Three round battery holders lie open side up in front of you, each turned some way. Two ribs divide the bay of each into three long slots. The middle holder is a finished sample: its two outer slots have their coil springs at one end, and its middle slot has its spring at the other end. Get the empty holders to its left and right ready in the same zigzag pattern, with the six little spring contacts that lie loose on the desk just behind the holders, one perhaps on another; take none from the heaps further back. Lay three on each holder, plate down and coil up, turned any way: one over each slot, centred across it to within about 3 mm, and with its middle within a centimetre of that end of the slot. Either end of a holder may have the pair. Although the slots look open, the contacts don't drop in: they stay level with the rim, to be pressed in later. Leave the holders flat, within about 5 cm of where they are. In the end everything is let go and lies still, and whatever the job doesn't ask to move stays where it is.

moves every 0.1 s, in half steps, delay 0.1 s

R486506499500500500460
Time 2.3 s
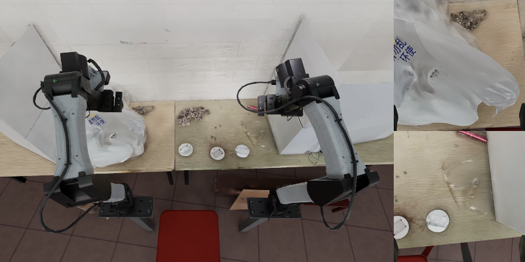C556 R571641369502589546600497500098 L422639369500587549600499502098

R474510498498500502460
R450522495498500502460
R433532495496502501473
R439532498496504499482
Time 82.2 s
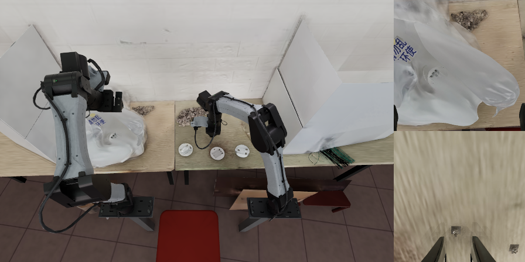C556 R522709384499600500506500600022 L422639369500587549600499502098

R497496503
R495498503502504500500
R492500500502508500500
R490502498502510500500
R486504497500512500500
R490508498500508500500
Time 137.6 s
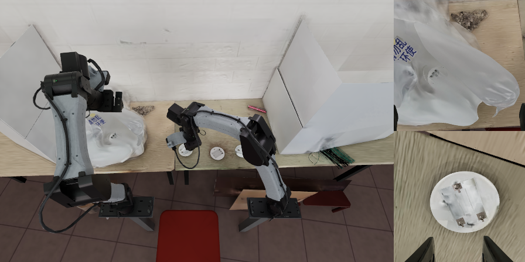C556 R495700362495600502464496593039 L422639369500587549600499502098

R523446497498556518500
R520442501500556518500
R522440501501558521500
R525440500502558519500
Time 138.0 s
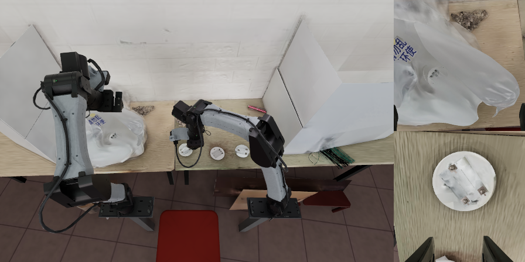C556 R499695361492600503489496599039 L422639369500587549600499502098

R527440498502558519500
R524440501504560519500
R528442502504560519500
R530442503504560519500
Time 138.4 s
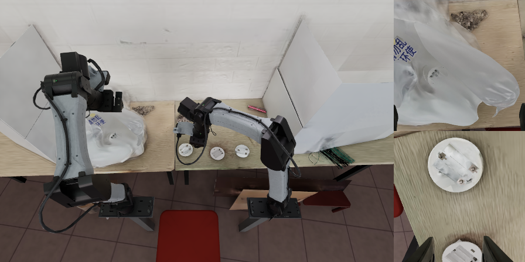C556 R503688360488599506517496599039 L422639369500587549600499502098

R532442503506560518500
R532442505508560518500
R534444504509560516500
R536444504509562514500
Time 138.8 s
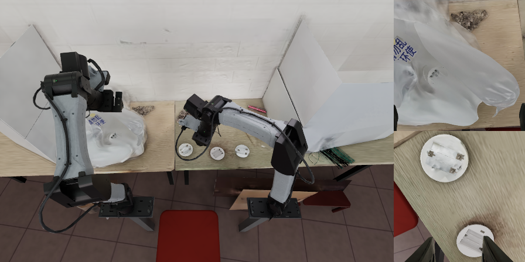C556 R507682359484598510543497590039 L422639369500587549600499502098

R536446506509562514500
R537448507509562512500
R538450505511560513500
R538452505512560511500
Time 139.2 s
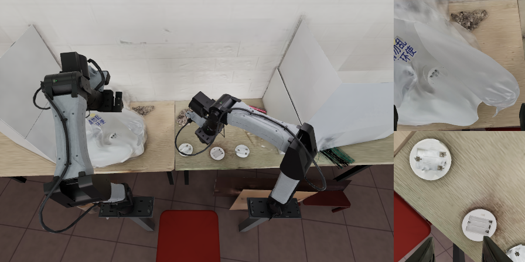C556 R511675358484597517566498575039 L422639369500587549600499502098

R536454504514560511500
R536454506514560511500
R532456505514558511500
R530456503514556509500
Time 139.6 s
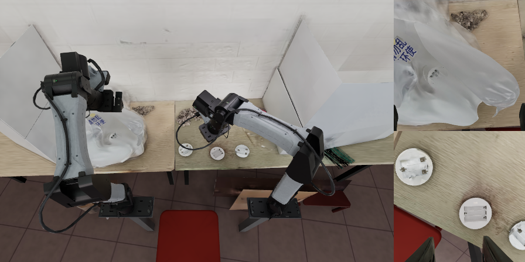C556 R516671359488596524584497554039 L422639369500587549600499502098

R526456504516554510500
R523454505518554510500
R519452508520552511500
R518452510522552511500
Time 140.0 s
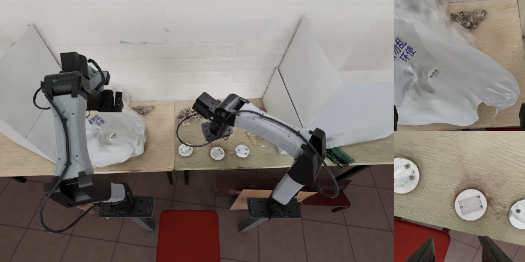C556 R519669358495596529595496531039 L422639369500587549600499502098

R516458512522550511500
R514464511520550511500
R512468511519536508500
R508472512515524507500
